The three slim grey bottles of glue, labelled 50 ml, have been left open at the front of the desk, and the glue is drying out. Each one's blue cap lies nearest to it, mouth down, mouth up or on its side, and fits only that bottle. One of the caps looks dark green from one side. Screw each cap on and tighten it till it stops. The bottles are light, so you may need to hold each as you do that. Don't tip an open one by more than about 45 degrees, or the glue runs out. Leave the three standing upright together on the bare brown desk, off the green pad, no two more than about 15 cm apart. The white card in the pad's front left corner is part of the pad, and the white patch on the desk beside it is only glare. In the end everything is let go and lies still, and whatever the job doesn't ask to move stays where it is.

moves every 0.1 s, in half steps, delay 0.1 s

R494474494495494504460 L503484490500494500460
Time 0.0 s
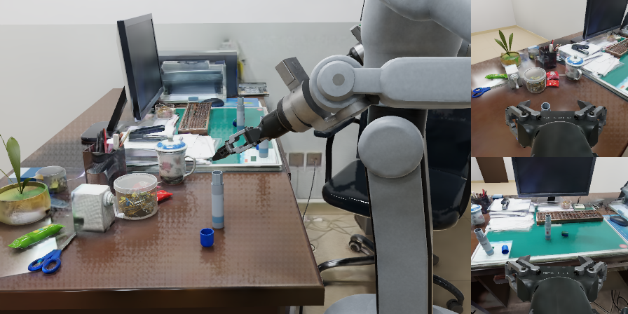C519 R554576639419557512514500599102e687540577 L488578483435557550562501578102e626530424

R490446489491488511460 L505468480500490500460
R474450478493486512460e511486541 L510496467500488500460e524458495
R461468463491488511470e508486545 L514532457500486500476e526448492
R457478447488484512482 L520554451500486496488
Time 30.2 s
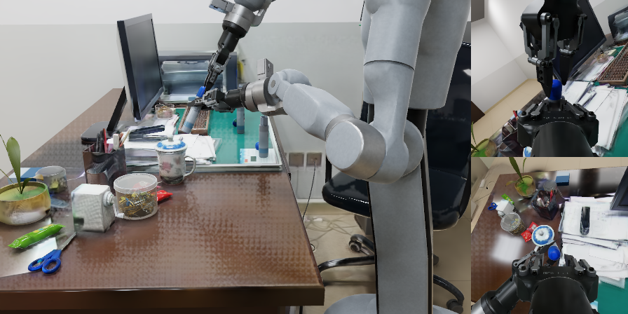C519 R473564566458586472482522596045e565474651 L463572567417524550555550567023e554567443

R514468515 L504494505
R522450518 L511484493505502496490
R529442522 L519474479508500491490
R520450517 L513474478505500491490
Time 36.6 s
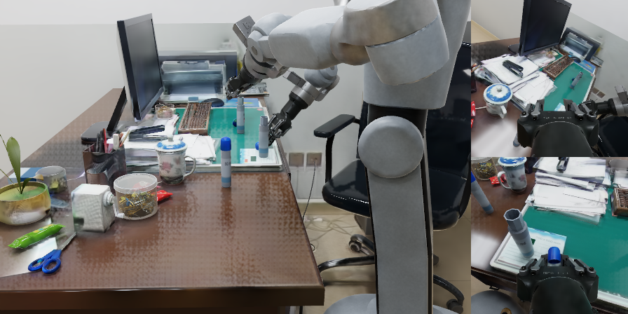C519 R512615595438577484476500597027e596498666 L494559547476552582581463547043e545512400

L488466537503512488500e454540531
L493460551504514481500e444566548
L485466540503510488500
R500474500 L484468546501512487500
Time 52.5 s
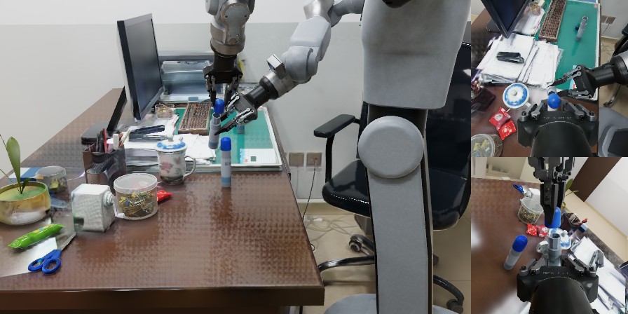C519 R478587551420555475446453569025e569515651 L484568543490586551598499521027e512441441

L494518515
L497518512
L499520513
L499522513
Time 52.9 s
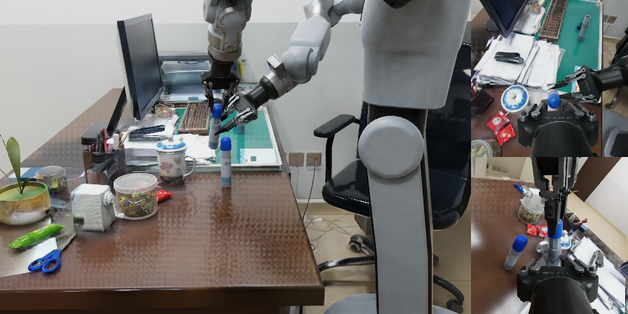C519 R478587551420555475446453569025e569515651 L482573546489586551598499521027e508443445

L497522512e481520512
L498512508e489514503
L499510506
L500512507
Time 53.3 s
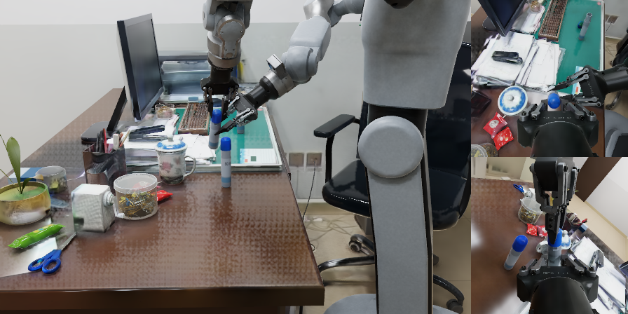C519 R478587551420555475446453569025e569515651 L482576548490585551598499521027e505445448

L500508504
R499496497 L499504502493540524490
R499494495 L500502500489580547490
R500494493 L501502498487590553490e505480524
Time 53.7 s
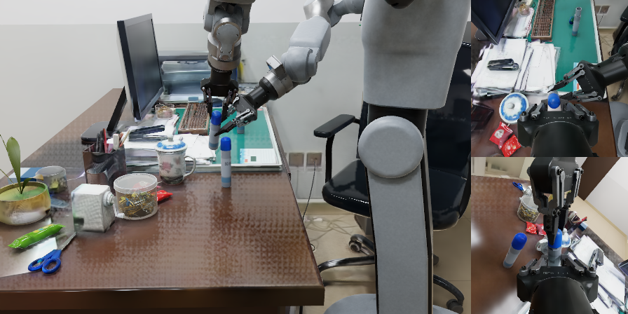C519 R478588552420555476446453570025e569515651 L482577549490586551599512499027e504444451

R501494491 L500502496487590553490e503484518
R501494494 L499500497487590553490
R501496494 L499500497487590553490
R501496494 L499500497487588553490
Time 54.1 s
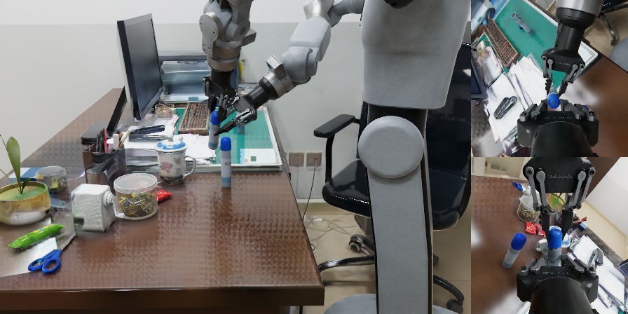C519 R478588552420555476446453570025e569515651 L482578549490586550562545436027e505439458

R501496494 L499500497487588553490e507482527
R502500497 L498500499489590554490e507488520
L497498501489588554490
L498502503491562539490
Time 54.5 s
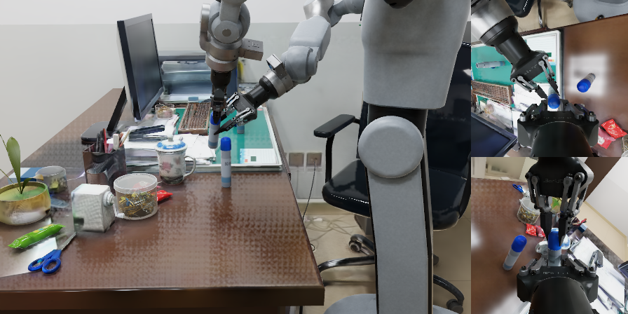C519 R478587552420555475446453570025e569515651 L482578548489586550486548413027e506435465

L498506508496536523490e498498520
L496504507498518511490e495506504
L497500505496544526490
R499496497 L495498504490580548490
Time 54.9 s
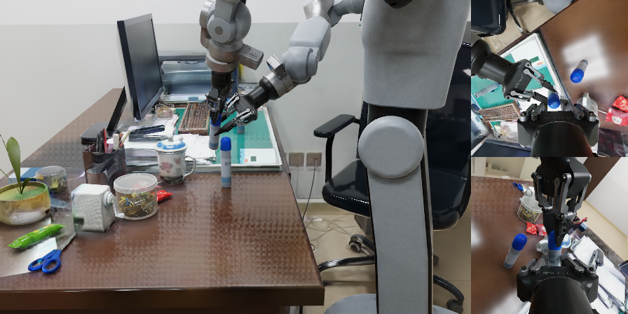C519 R478588552420555475446453569025e569515651 L482579548489586549452539421027e507433471

R500496496 L496498502489590554490
R500496496 L497496505489590554490
R499496497 L497496505489590554490e508492530
R499496497 L497496505489592554490e504498514
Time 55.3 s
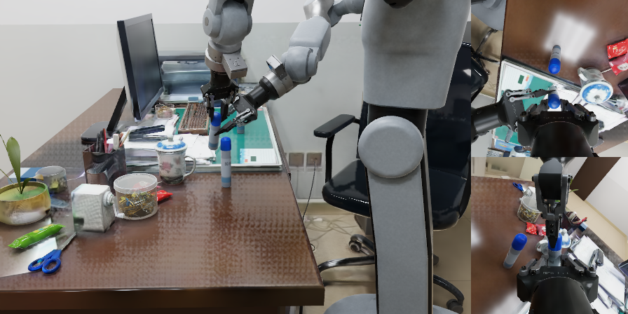C519 R478587552420555475446453569025e569515651 L481580548488586549404503471027e510429483

L498496508492590553490
L500496507490590552490
L503490502494550529490e504496489
L502484497500510507490e495500434
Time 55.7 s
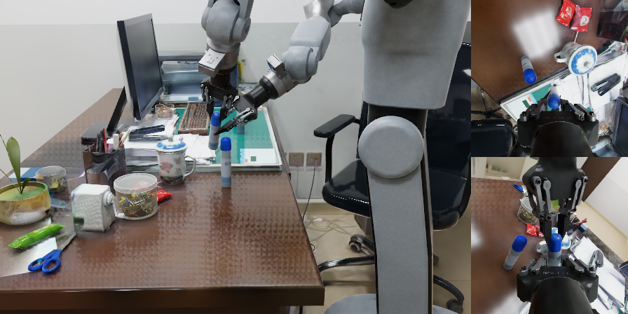C519 R478587551420555475446453570027e569515651 L481579548488586550412468534027e512428489

R498504503500500500475 L502486501
R499508509503502499475 L501492505
R501510510503502499476 L502494508
R501510510 L502494508
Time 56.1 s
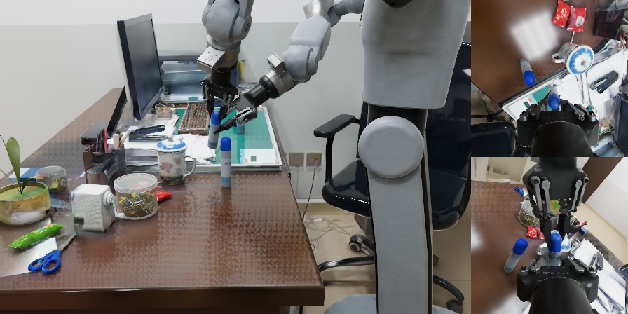C519 R478585550420554474445453569025e569515651 L481578547487586550413467536027e511428482

R502510508 L503494506
R500510507 L503496506
R503510506 L503496506
R503510506 L504496505
R503512506 L504498505
R503512506 L502498504
R503512506 L502498504
R503512506 L502498504
R503512506 L502498504
R503512506 L502498504
R503512506 L502498504
R503512506 L502498504
R503512506 L502498504
R503512506 L502498504
R503512506 L502498504
R503512506 L503498502501502498521
R503512506 L502496501501502498521
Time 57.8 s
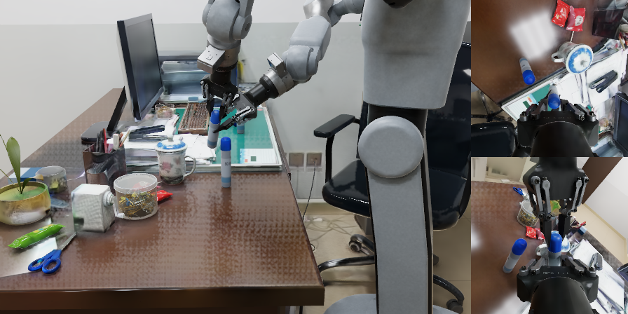C519 R478585551419553474446452569025e568515651 L481577547487586550413466536028e511428481

R501512505 L501496498500500500517e494506464
Re485478498 L491506481495496501505e491510457
Re481472496 L495492474
R497494501 L495478465
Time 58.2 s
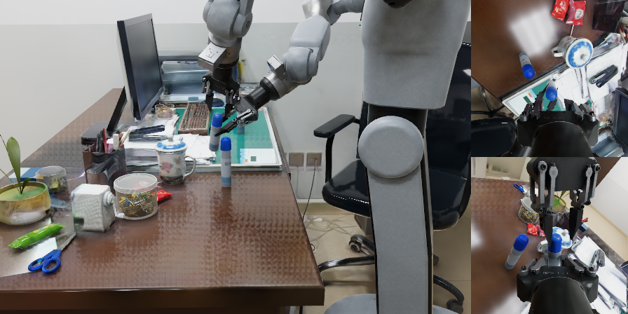C519 R479587551420555475446453570025e568514651 L482575549489585552413466536046e511427476

R512486514494500499490 L496462451
R527476525488500497490 L499454446e547470433
R524474526489500498490 L497466454e536482435
R538472506488500497490 L494490475498496496500
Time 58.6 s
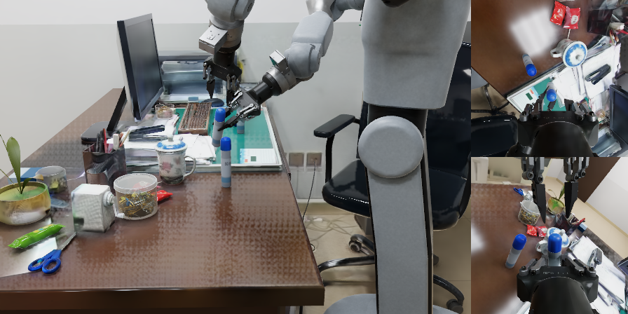C519 R481585554421554472445456571025e571511654 L483566545489585552413466537046e518422467

R554464495483500497490 L494502490499494495500
R563462488481500496490 L488504497500492496500
R555474470481500496490 L489506498501494494500e488518474
R549484448480500495490 L489506498500494493500e485520470
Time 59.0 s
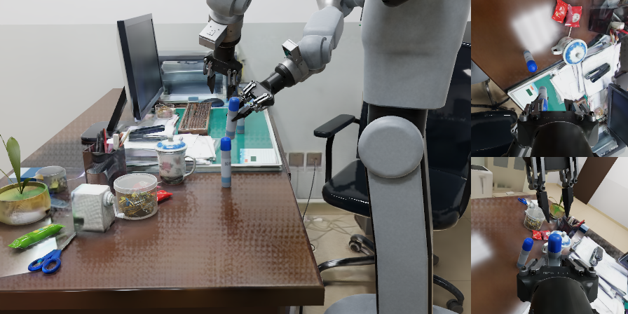C519 R491578553422552466444466576025e580509659 L484562545491584554412468535046e520422463

R549490441481500493490 L489506498500492493500
R540500433481500493490 L491502504502492492500
R531512428480500495490e486556476 L491504504502492489500
R527520427480500495490e489562472 L490504506503492488500
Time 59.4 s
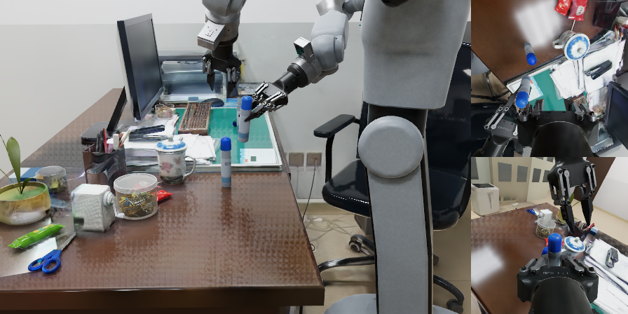C519 R499576542423549459443477579025e580515657 L485561549495582557409472531046e518425459

R516536437481500493490 L489504507502492489500
R506548443481500493490 L490504506502492489500
R503554448482500494490 L490504506502494489500e486518489
R503566460485500494490 L490504506502494489500e484520488
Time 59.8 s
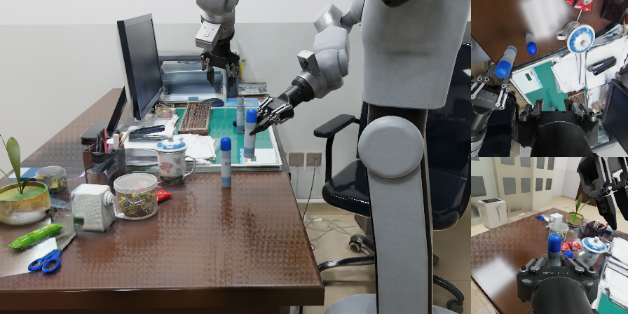C519 R501582529425545452443490581025e578527652 L485559553500579561406478528046e516427458

R499574474487500495490e512550477 L490504506502492489500
R499578483487500495490e518550478 L490506506500492488500
R500560493491502495490 L490506508501492487500
R498540499 L490504513502492485500
